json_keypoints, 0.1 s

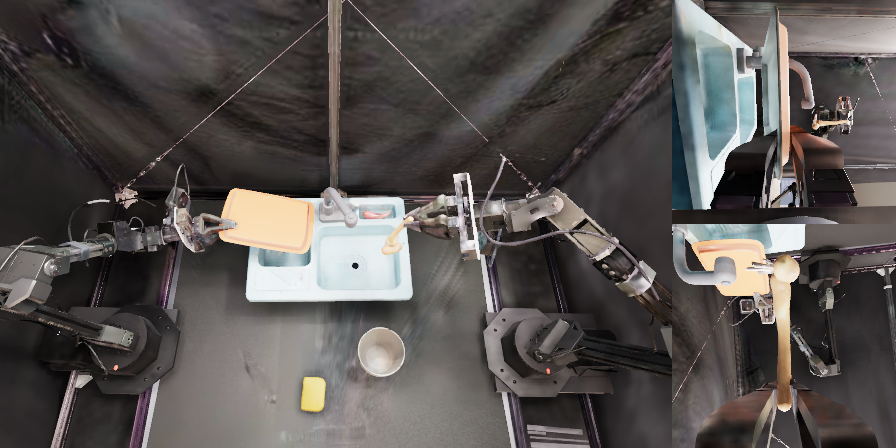R 149 -132 412, 3 91 -41, -99 7 8, 8. L 235 226 205, 14 -99 1, 1 1 100, 4. Camera -174 3 1055, 44 -1 -90, 1 -100 1
{"right": {"points": [145.2, -241.0, 461.2, 163.0, -132.5, 411.3, 135.6, -130.5, 413.4]}, "left": {"points": [218.6, 344.5, 204.0, 235.4, 225.8, 217.0, 235.1, 225.5, 193.1]}}

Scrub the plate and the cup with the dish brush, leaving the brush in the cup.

{"right": {"points": [145.1, -241.1, 461.0, 159.1, -132.3, 411.4, 139.2, -130.9, 413.0]}, "left": {"points": [215.7, 345.2, 188.0, 232.4, 226.4, 197.9, 231.8, 226.3, 177.9]}}
